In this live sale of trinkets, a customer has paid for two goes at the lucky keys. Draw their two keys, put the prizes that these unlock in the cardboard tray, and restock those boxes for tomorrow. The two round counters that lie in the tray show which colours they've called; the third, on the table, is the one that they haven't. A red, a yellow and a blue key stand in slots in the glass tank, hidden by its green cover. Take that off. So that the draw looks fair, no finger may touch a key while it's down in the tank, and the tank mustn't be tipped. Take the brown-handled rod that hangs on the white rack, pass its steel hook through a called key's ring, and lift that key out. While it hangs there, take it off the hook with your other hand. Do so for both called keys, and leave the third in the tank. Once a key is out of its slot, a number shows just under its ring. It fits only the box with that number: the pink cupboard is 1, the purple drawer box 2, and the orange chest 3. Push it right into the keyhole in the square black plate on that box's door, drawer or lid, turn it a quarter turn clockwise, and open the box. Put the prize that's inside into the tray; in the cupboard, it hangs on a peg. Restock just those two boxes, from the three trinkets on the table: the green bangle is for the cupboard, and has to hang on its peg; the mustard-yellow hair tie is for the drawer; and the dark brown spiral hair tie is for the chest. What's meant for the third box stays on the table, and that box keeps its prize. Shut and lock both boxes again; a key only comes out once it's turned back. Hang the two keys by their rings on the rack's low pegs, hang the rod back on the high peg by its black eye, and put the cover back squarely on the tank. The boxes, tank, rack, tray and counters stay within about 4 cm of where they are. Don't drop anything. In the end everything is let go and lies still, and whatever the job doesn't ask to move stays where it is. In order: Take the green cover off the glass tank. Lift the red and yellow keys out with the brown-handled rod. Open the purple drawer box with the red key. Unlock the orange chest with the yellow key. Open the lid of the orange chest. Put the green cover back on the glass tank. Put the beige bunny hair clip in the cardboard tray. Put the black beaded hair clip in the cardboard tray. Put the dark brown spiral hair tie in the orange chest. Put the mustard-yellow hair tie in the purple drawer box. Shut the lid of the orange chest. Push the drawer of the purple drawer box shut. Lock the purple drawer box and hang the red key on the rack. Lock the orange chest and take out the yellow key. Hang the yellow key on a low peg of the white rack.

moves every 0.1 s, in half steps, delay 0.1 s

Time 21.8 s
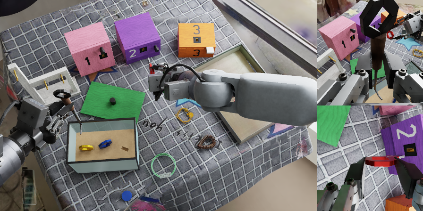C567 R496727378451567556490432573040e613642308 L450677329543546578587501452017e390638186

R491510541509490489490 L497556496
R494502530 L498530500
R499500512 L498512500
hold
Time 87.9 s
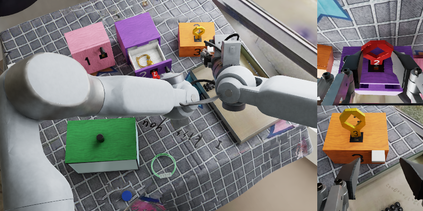C567 R546722397498564577600501501055e624644300 L499729373483579559405503468040e454607301

L481500558495492495490e468548498
L478500562495492495490
L478500560494494497490
L479500556e492538499
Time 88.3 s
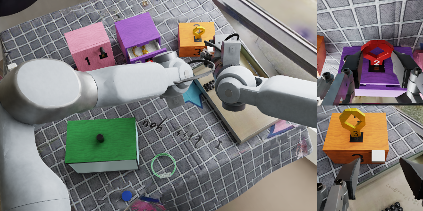C567 R546722397498564577600501501055e624644300 L495728384483582554406503465040e450613301

L480500550e488542499
L488500533
L492500519
L495502509
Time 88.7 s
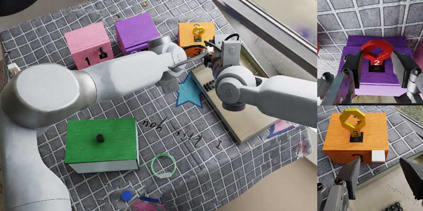C567 R546722397498564577600501501055e624644300 L492728393483583554407504464040e449619301

L498502504e496512500
Le494512499
hold
hold
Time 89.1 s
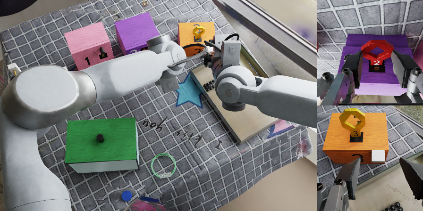C567 R546721397498564577600501501055e624644300 L492728393482582554407504464040e448620301

hold
L500498500502500484490
L500496500502502470490
L500496498510504453490
L500496498518502440490
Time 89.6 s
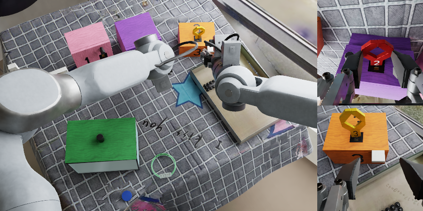C567 R546721397498564577600501501055e624644300 L492728393496583555408519465040e440621298

L502498498522500436490
L502500498524500436490
L500500498520500450490
L498500498515500464490e475522477
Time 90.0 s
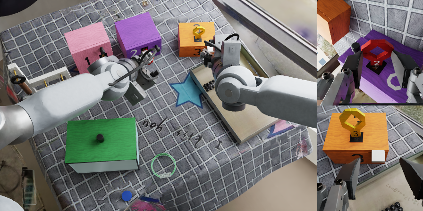C567 R546721397498564577600501501055e624644300 L492728393532567567427562473040e420630287

L500500500506500483520e495500495
L496502501500500498520
L498496504500498500514
L497494506
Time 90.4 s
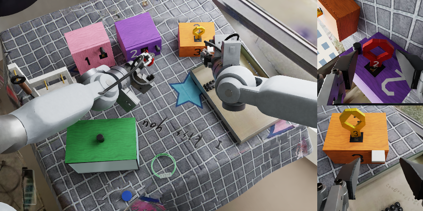C567 R546721397498564577600501501055e624644300 L493729393539560570435572475058e417632284

L497496506
L498496504
L498496504
L498498504492486499500
L498498502484474498500
L512494499474458497500e536474531
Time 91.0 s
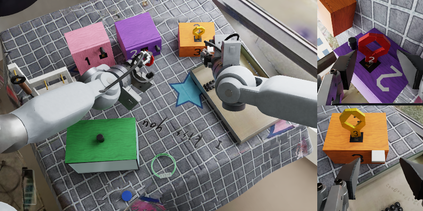C567 R546721397498564577600501501055e624644300 L491729393533563570437570467058e418632285

L510498497466444496500e555470543
L514492498466442498500
L502498500464440498500
L501494506472452497500
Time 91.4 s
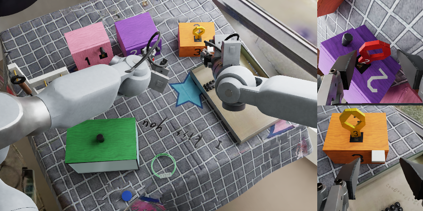C567 R546721397498564577600501501055e624644300 L493730391508580560461558428058e428628292

L497492512482464498500
L491498509492480501500e531488514
L497498506e513488508
L492500503
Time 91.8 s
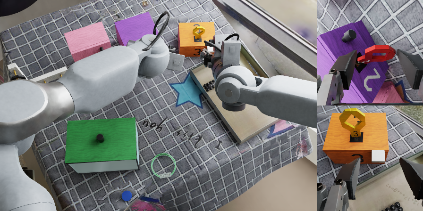C567 R546721397498564577600501501055e624644300 L493729392497586551479549416058e437628297

L496500501
hold
L496500501
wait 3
L498502500504500502495
L498504500505500507495
L502510496505500507500
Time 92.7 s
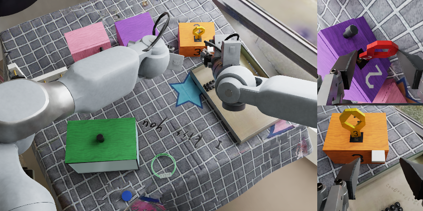C567 R546721397498564577600501501055e624644300 L492729393495585552478550416056e438627297

L504510497509500507500
L505510495505502505500e509496505
L507508493e509490505
L504496500500502502477
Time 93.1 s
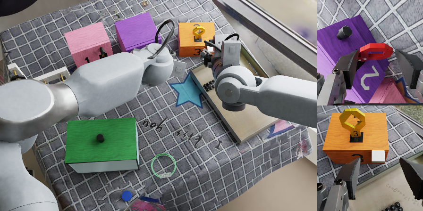C567 R546721397498564577600501501055e624644300 L492731392492583555476552418054e439627298

L504496500500500500477
L504500500500500500485
L500504498500500500491
L500504498500500500491
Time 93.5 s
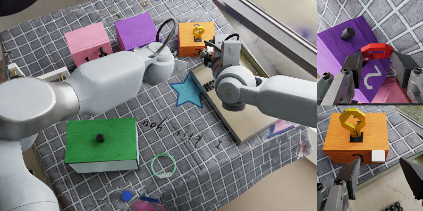C567 R546721397498564577600501501055e624644300 L493730393492583556476553418040e439626298

L500504498500500500491
L502502498501500490490
L502500500503502478490
L502498500507504461490
L504498500513502447490
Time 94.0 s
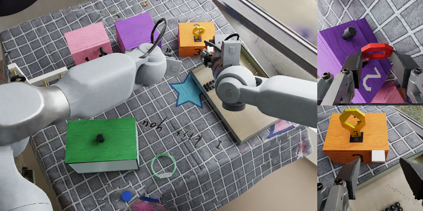C567 R546721397498564577600501501055e624644300 L493730393502582557482557420040e433629295

L504498500517502444490e422532448
L502498500521502446490e439526452
L500498500522502450490
L500498500521500448490
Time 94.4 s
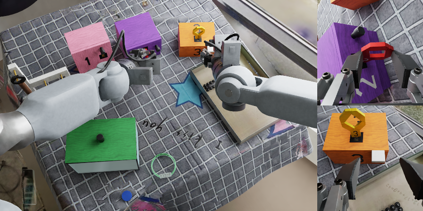C567 R546721397498564577600501501055e624644300 L494729393534566567506570428040e418636284

L500498502515500460490
L498500502512500471490e500504498
L498500502506500487490e505486511
L496502501
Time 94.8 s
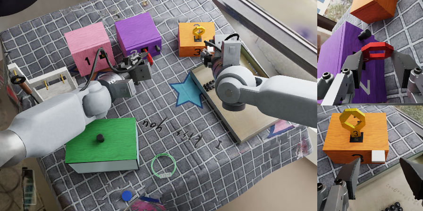C567 R546721397498564577600501501055e624644300 L495729393550547573525572436040e414643279

L498500504
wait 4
L498498500500502498490
L496498498501506494490
L499498494500504496490
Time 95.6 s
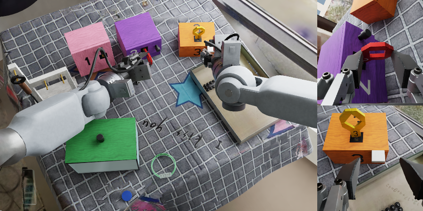C567 R546721397498564577600501501055e624644300 L494729393551547572525572436040e414641280

L501500490e508468517
L503500488e511458522
L503500488
L503500488
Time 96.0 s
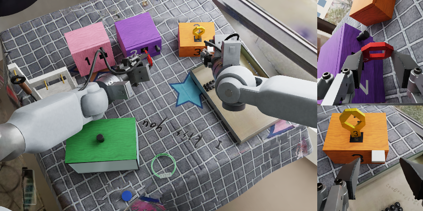C567 R546721397498564577600501501055e624644300 L495729391552546572525572435040e415637282

L504498486
L506498485e510470515
L506498487e514464520
L504500486
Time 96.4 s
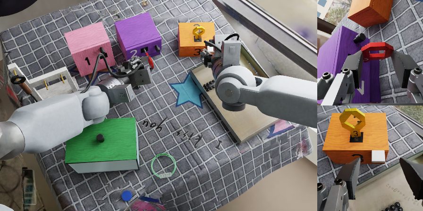C567 R546721397498564577600501501055e624644300 L496729389552546572525572435040e416634283

L506500487
L508498487
L507496489e511476511
L505494493e510478513
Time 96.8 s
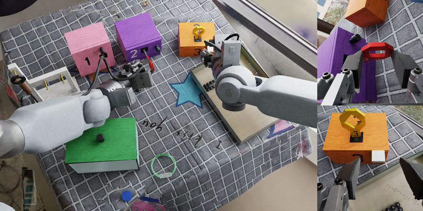C567 R546721397498564577600501501055e624644300 L496730387552547572525572435040e416631284

L508492497
L508494499
L508494499
L508494499
L506496499
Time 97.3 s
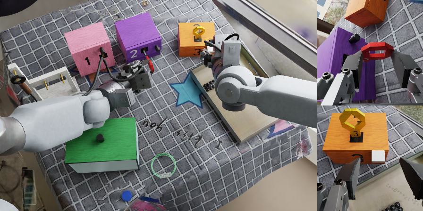C567 R546721397498564577600501501055e624644300 L496729386552547572524572435040e417629285

L504496500
L502498500
hold
R495498505499498492505 L500486486499496494490
R491496511496498481505 L500474470497494490490
R482492516497496475500 L480440453491482475490
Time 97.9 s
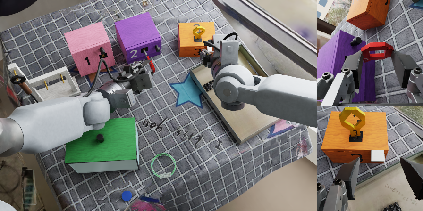C567 R546722398501565576600497502058e622644301 L496727384552545572528571436040e415628283

R482494518497496471500 L464406445485470460490e431454439
R486496518497498471500 L459398444483466456490e428456429
R483494520497498471500 L467406439483468456490
R485494520497496471500 L455430444482464451490
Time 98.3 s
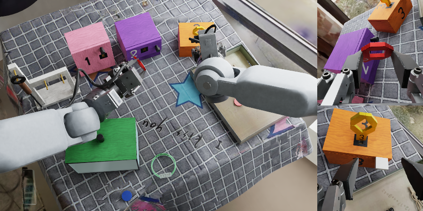C567 R542720402514565575596474505060e610643308 L486707373545539580564549440040e401621269

R486494518497496471500e445504521 L446444451482462447490
R488496519497498471500e443502521 L433470457481458443490
R484496518499498474500 L426488461481456441490
R486494518499498472500 L416506465479452439490e473508442
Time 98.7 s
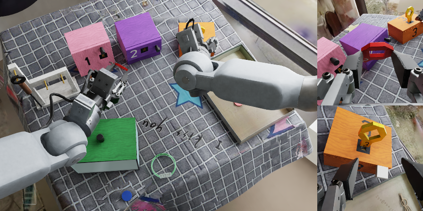C567 R538719405525562574589455508060e598643313 L472699365533533588592509462040e391622253

R488494519497498471500 L409516469478450437490e480502449
R485494520497498471500e429472521 L405526472477452439490
R489492521497498471500e427466521 L405530472478452437490
R491488523499496472500 L402528474478450437490
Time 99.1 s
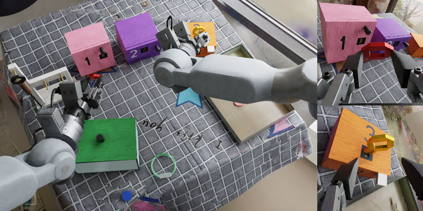C567 R534719407534559573580440511060e586641316 L455702361518536592594465496040e387624243

R494492519499498474500 L404526476478450437490e488496450
R499498510500500486500 L426518483484462454490e492488469
R501500504e477468509 L447510489492474471490
R508502501e487468508 L472506495496488485490
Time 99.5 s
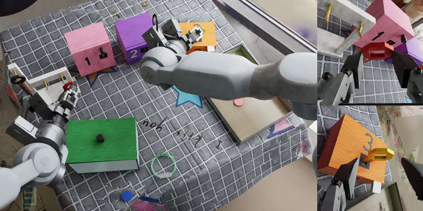C567 R533719409541555573571431513060e576638318 L437707357504545589566432531040e385624234

R503490506 L488502499
L496500500
L494500499
L494500499
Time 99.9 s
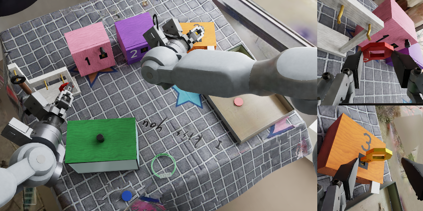C567 R533717410541554574570430512060e575635319 L436707356504546589565431532040e384624232

hold
hold
hold
hold
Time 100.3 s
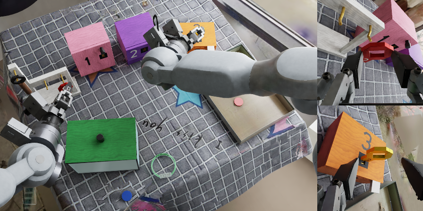C567 R533718410541554574570430512060e575635319 L436707356504546589565431532040e384624232

hold
R506508513500500498493 L497506508
R513518524500498498493 L492512517
R519522527502498496494 L491516523
R521526525 L489516525498500502490e506488533
R510516513e486494502 L489514523e508484533
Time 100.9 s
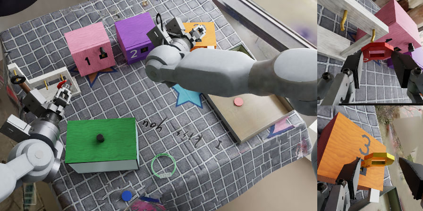C567 R536721415540553575570429513053e574636319 L434709360504546589565431533040e385624235

R505504505e488484502 L489506523
R498494504502498498478 L490510519
R498498502502498500478 L494512517
R496500500500500500485 L497514510
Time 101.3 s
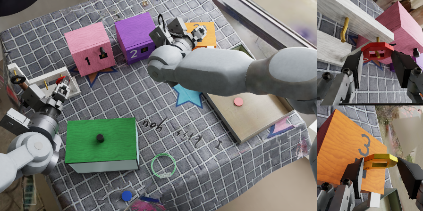C567 R537722416541552575569429512043e573635319 L432711364503546588565432533040e386623240

R500502498498500500491 L500514504
R498502498502486500491 L502510500e504490517
R498502498504474502492e550470506 L502504500e504486517
R499502496505460505490e576458503
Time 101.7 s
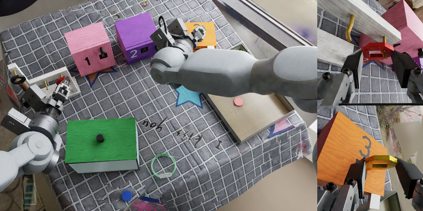C567 R536722416536552578569429516040e576633319 L431713364504547588565432533040e387623242

R499502496505448505490
R499504492504446502490
R501504490502446502490
R501504492500446500490
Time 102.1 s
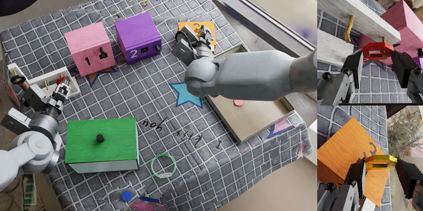C567 R535722416499548587559430540040e595624318 L432713365504547588565432533040e387622243

R501504492498446498490e571472481
R501504494498446498490e565482480
R503504494498446500490
R502504496500446500490 Le503490508
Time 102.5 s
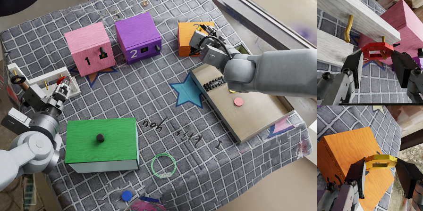C567 R534722415464549579538430560040e607619315 L432713365504547588565432533040e387622243

R504504499500446500490 Le503490508
R504504500500446498490
R506502501500446498490
R506504503500458498490e498540498
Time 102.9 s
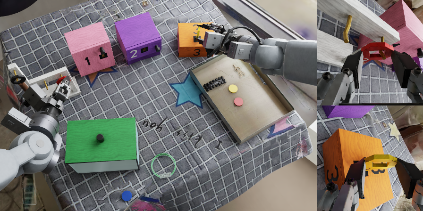C567 R534722414438548561515430570040e610619314 L432713365504546588566432533040e387621244

R507504505502466498490e494546497
R507502507500484500490
R507504509
R507504507
